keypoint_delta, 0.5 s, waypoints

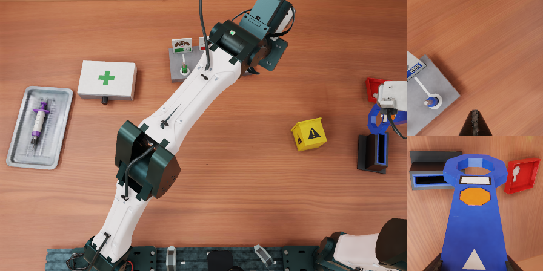R 416 641 263, 14 97 21, 14 -23 96, 36. L 138 696 448, 35 79 51, 83 0 -56, 0. Camera 897, -1 95 32, 100 1 0

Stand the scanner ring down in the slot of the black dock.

R507513501519494488515507467 L501497498500500503500500503
